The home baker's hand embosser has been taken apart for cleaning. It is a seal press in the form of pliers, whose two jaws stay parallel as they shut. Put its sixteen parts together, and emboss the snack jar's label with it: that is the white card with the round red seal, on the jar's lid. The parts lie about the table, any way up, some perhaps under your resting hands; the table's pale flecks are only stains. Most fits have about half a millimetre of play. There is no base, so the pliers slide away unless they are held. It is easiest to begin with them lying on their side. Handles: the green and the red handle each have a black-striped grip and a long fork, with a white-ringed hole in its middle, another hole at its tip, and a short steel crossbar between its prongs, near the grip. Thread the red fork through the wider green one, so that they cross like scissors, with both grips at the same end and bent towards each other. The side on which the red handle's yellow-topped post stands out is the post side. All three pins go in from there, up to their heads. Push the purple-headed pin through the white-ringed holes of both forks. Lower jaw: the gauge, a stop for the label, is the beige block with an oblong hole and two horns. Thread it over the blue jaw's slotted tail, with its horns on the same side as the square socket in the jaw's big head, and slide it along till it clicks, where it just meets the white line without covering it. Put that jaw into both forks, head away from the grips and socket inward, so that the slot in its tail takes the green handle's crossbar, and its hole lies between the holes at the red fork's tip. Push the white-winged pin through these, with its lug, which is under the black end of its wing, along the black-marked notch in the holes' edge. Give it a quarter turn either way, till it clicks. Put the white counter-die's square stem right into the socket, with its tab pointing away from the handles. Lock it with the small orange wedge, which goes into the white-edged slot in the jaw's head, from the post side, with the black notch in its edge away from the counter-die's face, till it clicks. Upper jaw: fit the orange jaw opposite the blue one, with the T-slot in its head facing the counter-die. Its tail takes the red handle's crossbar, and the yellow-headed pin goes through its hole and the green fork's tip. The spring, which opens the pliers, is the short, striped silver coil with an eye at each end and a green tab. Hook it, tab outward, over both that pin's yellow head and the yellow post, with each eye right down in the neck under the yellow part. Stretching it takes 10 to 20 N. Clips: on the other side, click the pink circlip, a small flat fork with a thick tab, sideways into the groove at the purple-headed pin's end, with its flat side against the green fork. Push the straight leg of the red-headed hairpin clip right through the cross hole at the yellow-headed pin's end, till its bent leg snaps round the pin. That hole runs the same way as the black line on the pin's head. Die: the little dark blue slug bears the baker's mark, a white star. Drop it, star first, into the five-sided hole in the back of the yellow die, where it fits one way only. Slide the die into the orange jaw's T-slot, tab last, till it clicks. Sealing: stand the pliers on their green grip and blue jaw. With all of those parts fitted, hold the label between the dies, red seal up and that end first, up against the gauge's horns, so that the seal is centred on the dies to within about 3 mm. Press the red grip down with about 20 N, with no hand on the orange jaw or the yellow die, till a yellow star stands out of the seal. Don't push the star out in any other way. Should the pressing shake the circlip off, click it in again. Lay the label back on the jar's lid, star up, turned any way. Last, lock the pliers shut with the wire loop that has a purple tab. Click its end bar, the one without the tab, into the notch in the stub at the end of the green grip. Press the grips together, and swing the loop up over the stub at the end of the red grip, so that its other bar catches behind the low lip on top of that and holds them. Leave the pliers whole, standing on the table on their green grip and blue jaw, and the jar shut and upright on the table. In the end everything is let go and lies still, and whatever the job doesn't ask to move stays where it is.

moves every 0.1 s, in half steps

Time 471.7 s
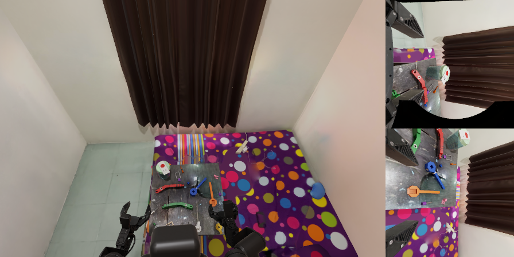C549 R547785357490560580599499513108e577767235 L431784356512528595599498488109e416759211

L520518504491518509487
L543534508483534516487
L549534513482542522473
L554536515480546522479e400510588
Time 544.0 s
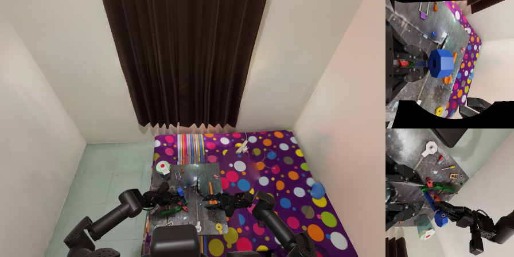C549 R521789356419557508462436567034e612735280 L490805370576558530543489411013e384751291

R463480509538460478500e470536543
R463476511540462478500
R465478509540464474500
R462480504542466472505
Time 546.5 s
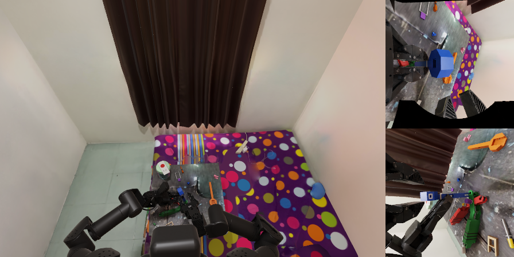C549 R492780361471560575411513456039e590753298 L490805370576558530543489411013e384751291

R484512505508498495500
R492506505
R498504498
hold
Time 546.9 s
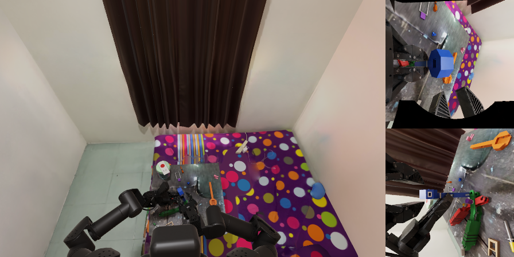C549 R491781361472558576412516456039e588754298 L490805370576558530543489411013e384751291

hold
R501502506502498498500
R505504512
R500516526
R492524539
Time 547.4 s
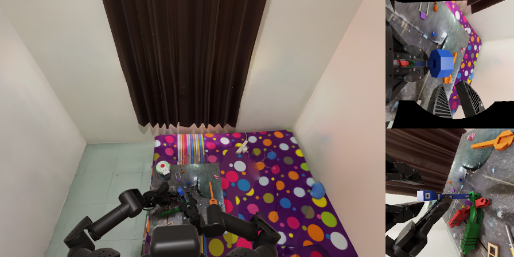C549 R491783365472558577412517455039e588754298 L490805370576558530543489411013e384751291

R487524535
R489520529
R492514521
R495508514
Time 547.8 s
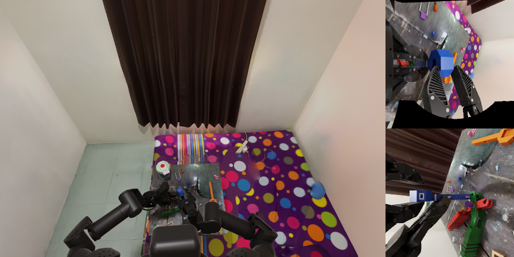C549 R489787369472558576412517455039e586755300 L490805370576558530543489411013e384751291

R497502508500500498460
R498498504500500498460
R498498502500500500470
R498498502500500500474
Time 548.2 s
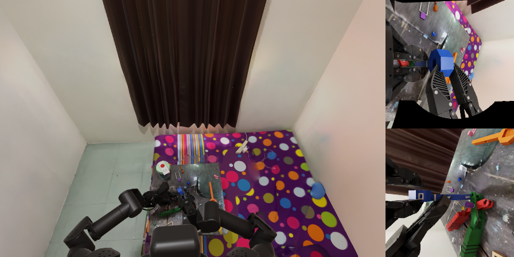C549 R489788370472559576413517455026e585755300 L490805370576558530543489411013e384751291

R498498502500500500474
R498498502500500500474
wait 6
L502500500500500500514
L502500500500500500509
L502500500500502500507
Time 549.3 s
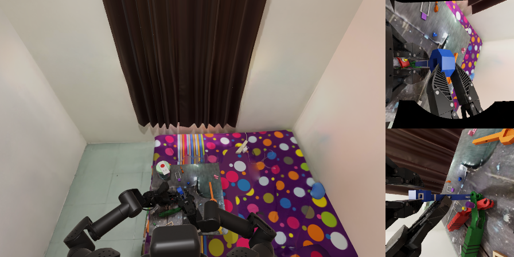C549 R488787370472559576413517455026e585755301 L489806370576558530544489411020e384751291

L502496500
L504494502
L504494502
L504494500
L485482493
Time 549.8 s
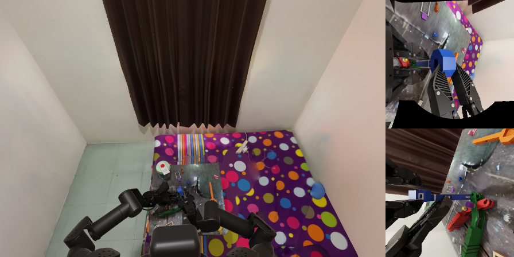C549 R488787370472559576413517455026e585755301 L488806369576559529543489410021e383751291

L469468487
L459460486
L460458484
L474468482522508498500
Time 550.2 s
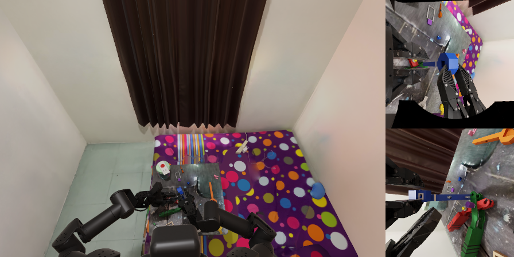C549 R488787370472559576413517455026e585755301 L480799367576557531543493410021e376745286

L490476483540516498500
L499490470540520498505
L499490470540520498505
L497490470542522498506
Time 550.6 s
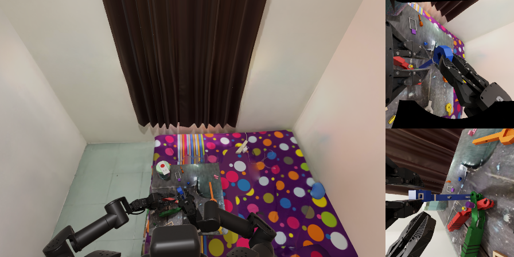C549 R488787370472558576413517455026e585755301 L479795363581545537529523407025e371742279

L495492472542524500500
L493496472542528502505
L494494474546532502500e503510488
L490496475547532504505e508514495
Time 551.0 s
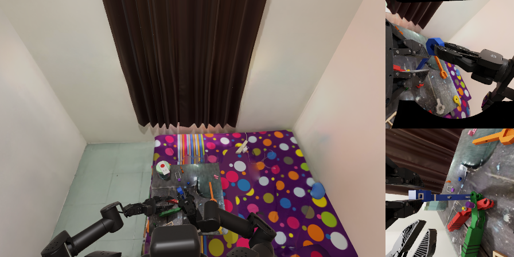C549 R488787370472558576413517455026e585755301 L478793357588535532508554416030e370742276

L490494479547532506500
L492490481545536508505
L495488484545536508500
L493488487545536510505
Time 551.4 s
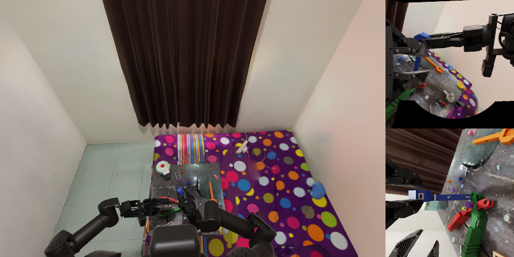C549 R488787370472558576413517455027e585755301 L476793351593533518484578440035e372744279

L493490485543538512500
L493488487541538514505
L495488488542538516500
L495490488542540518505
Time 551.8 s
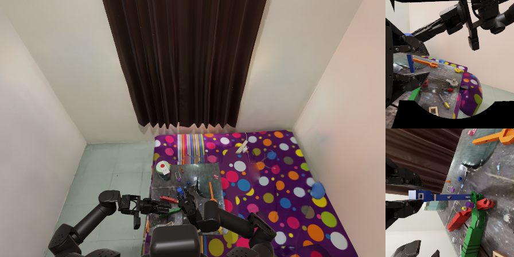C549 R488787370472558576413517455027e585755301 L474794346591542502460588474040e374743286

L495490486542540520500
L495494486540538522505
L499494484540538522500
L500498482538540525500
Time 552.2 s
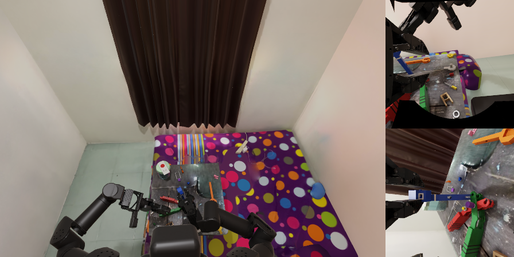C549 R488787370472558576413517455027e585755301 L471796342580559492442581512045e376741292

L498502480539540527500
L498506482539538527500
L498512480537536529500
L498518480535534529500
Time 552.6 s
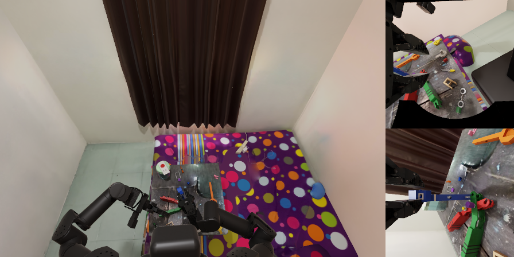C549 R488787370472558576413517455027e585755301 L470799339563577492435558548045e378740296

L498524478533534529500
L498538478531532531500
L500548478531530531500
L500556476529528529500e516502519
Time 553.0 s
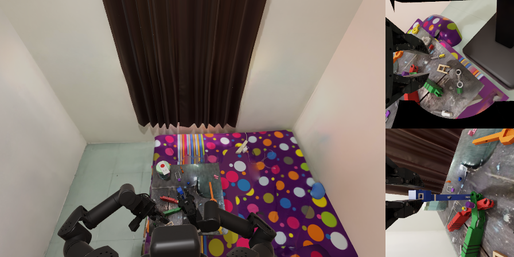C549 R488787370472558576413517455027e585755301 L468807336544590499436532570045e380741299

L500556476527526530500e518502520
L498550478525524528500
L502544480520522522500
L503524486509512511500
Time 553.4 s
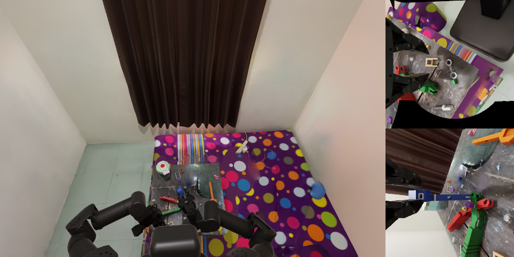C549 R488787370472558576413517455027e585755301 L467819333525596511445505583045e385743302

L505506487e503496506
Le499490506
hold
hold
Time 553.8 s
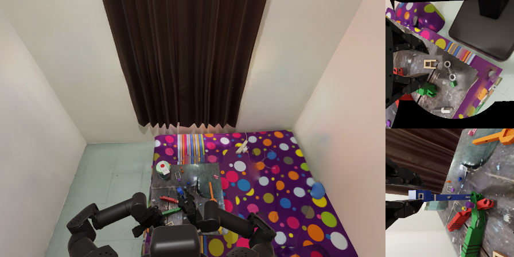C549 R488787370472558576413517455027e585755301 L467820332525596511445504584045e385743303

hold
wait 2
L500506498504504504500
L498514496507506507500
L502510496505504506500
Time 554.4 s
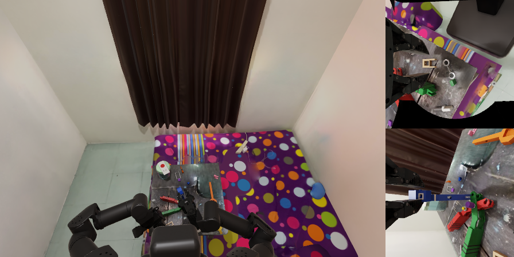C549 R488787370472558576413517455027e585755301 L467821332522597514447500585045e385743303

L504504496e501494506
Le498492504
hold
hold
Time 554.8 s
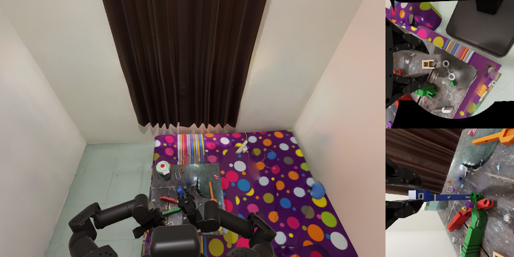C549 R488787370472558576413517455026e585755301 L467821332522597514448500585045e386743304

hold
L500522502
L502546504
L506550499
L510540497
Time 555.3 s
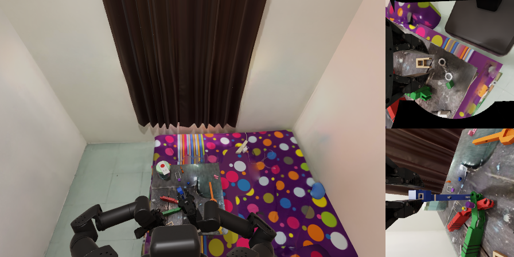C549 R488787370472558576413517455026e585755301 L467829333522597514448499585045e387745303

L508526499
L506518499e503496508
L504510500500500500460e501492508
L500504502500500500460
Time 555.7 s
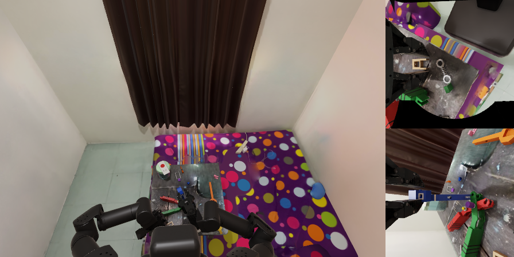C549 R488787370472558576413517455026e585755301 L468832333522597514448500585030e388745304

L500500502500500500466
L500500502500500500477
L500500502500500500477
L500502500500500500477
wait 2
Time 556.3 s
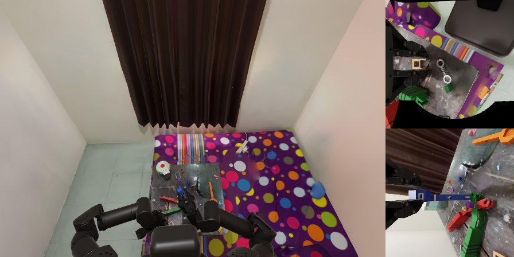C549 R488787370472558576413517455026e585755301 L469832333522597514448500585025e387744304

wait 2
R510490523489510511490 L500472502495494494490
R518482546476520522490 L500444502491490489490
R525474558472526527490 L499450516491484485490
R523472556471526529490 L499472516488482481490
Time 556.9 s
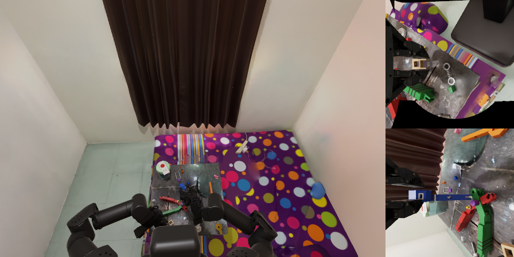C549 R492785377472568568406496465026e585754303 L469824333530595508442512581025e383741303

R526478542469528531490 L497484510484478477490
R529482533467532531490 L497488508482474476490
R528490519465532533490 L497488508477472472490
R527494512463530534490 L497488508475470470490
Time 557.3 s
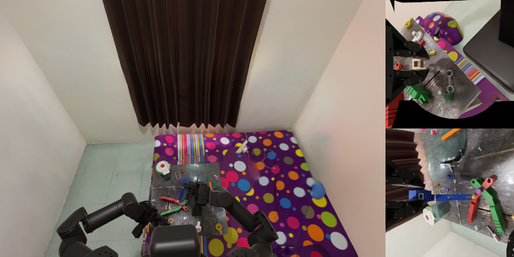C549 R497782382468577556406467491026e585754302 L470821333548588501433536565025e377739297

R530500503463530532490 L493490513475468472490
R530500501465532531490 L495490511473468472490
R529506491463530532490 L495490511469464473490
R531508487463530534490 L495488513467462473490
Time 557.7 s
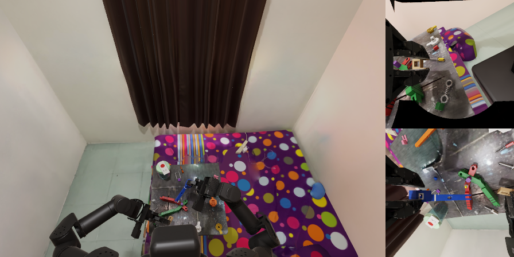C549 R502782381459581541418447523026e586756298 L470818335566575497431562537025e374738291

R532514481463530532490 L495490513465462473490
R532520473463530532490 L495490513463460473490
R529530461465528529490 L493490511464460475490
R525538449467526529490 L493490509462462477490
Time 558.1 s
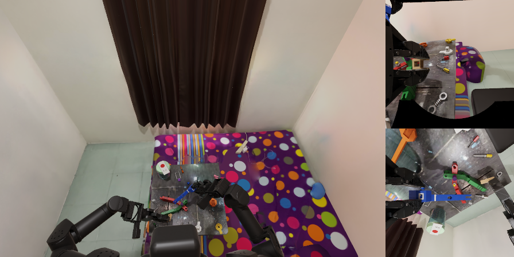C549 R507786374448580530439441553026e589760288 L470814337581559500441581498025e372739286

R521540448472522525490 L495490509460462478490
R519540450476518520490 L495492511460462480490
R513528463483514514490 L495494507458464480490
R510518475489510509490e513498467 L494494505456466480490
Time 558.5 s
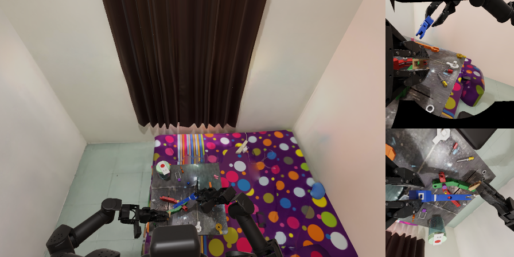C549 R511792366441577524454443568026e591762277 L470810340589546507461582459025e371741283

R503506488496504504490e511496485 L494496505454466482490
R504504496 L496494504454468484490
L498494502452470482490
L498490502452472482490e498508474
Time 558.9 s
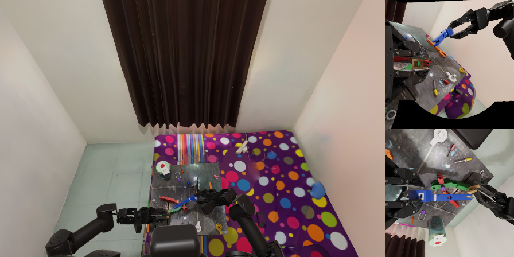C549 R511793365440577524455443569026e592762275 L469808342592537515486565426025e371741279

L498492500450474483490
L500486504450472481490
L500488504450476483490
L500488500450478483490
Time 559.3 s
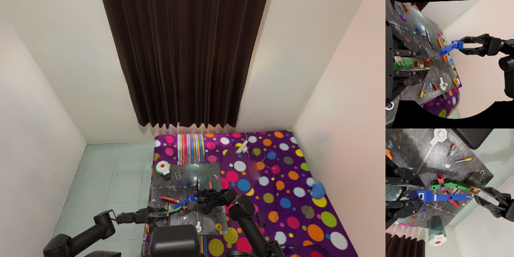C549 R511793365440576524456443569026e592762275 L469805344593531521510533406025e369741275

L500488502450478481490
L502488500448482479490
L502486502448484479490
L500484504448484479490
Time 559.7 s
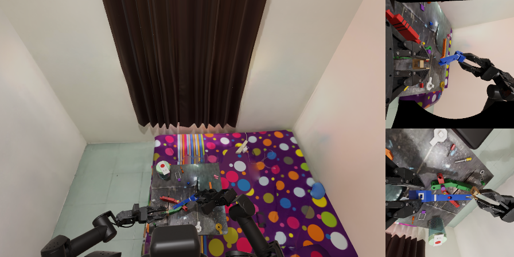C549 R511793365440576524456443569026e592762275 L469802346594525524526492404025e368740274

L502484504450486479490
L502486504452488476490
L503484506456490476490
L501484508460492478490
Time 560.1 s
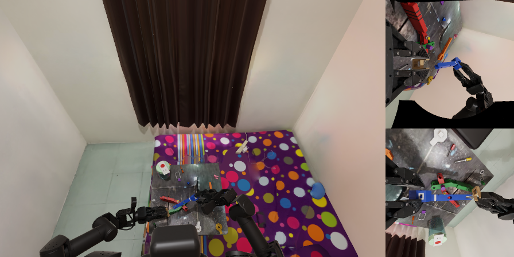C549 R511793365440576524456443569026e592762275 L468800346595518524530454417025e368739273

L503482508462494477490
L503482510462494475490e508514497
L501484512468494477490e508516497
L501488512472494481490
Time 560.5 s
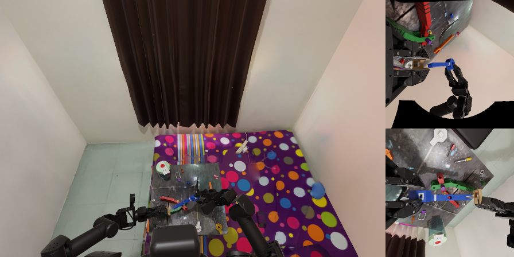C549 R511793365440576524456443569026e592762275 L469797348596508525523429434025e369741274

L513490513477496486490
L526486518481496488490
L522486518489498491490
L515490513493500495490
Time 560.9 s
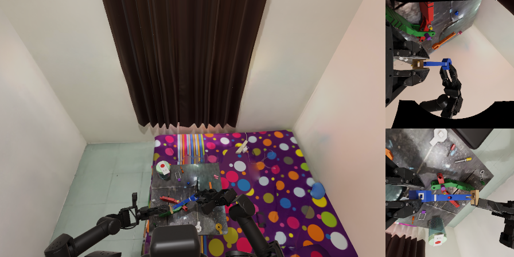C549 R511793365440576524456443569026e592762275 L472796350596504526519419444025e371743275

L505494510
L503494506
L500496504
L500496504
L500496504
L500496504
L502496504
L502496504
L500496502
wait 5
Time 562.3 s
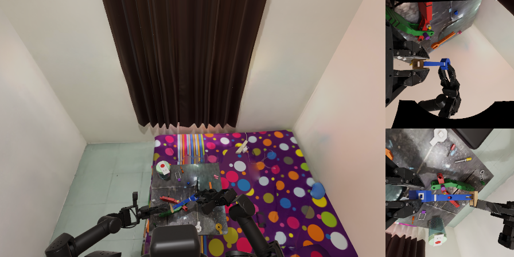C549 R511793365440576524456443569026e592762275 L473795351596504526518419445025e371744276

hold
L505498506
L509498507
L513496509502500500490
L513498509502502500490
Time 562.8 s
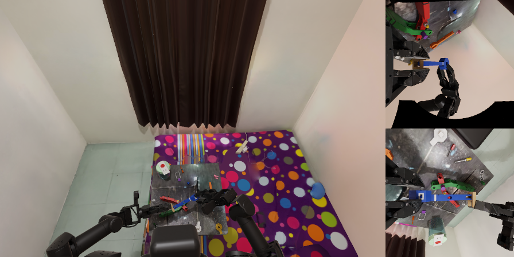C549 R511793365440576525456443569026e592762275 L475795352596504526518419444025e372744277

L511498507
L504498504
hold
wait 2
L519498508
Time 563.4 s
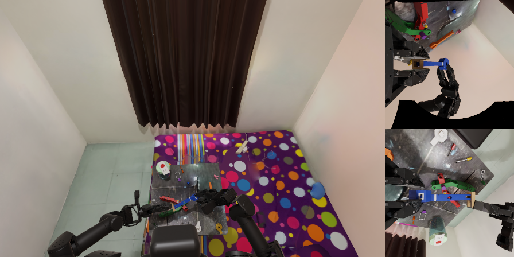C549 R511793365441576525456443569026e592762275 L476795353597504526518419444025e373745278

L536496517
L542492520
L540492520
L540494520
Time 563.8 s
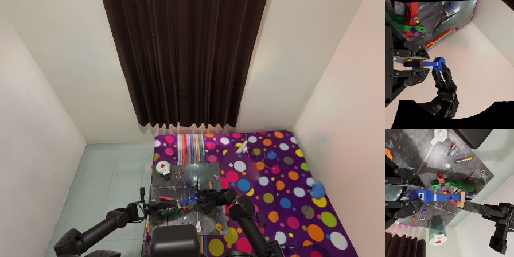C549 R511793365440576525456443569027e592762275 L484793357597504525518419444025e376749282

L540494520
L536494519
L530494515
L525496514
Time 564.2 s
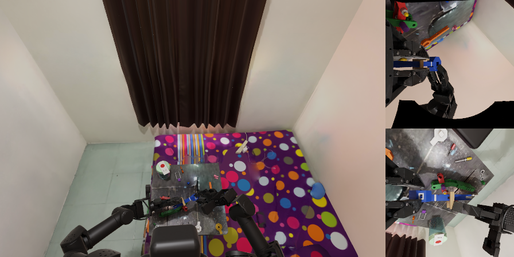C549 R511793365440576525456443569027e592762275 L490793361597504525518419444025e380751285

L515496509
L511498507
L513498507
L515498507
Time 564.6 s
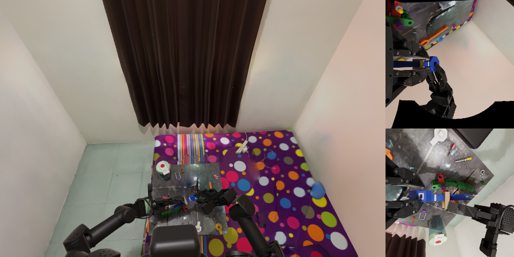C549 R511793365440576525456443569027e592762275 L493792362597504525518419444025e382752286

L513498507
L513496507
L513496507
L509498505e510510499
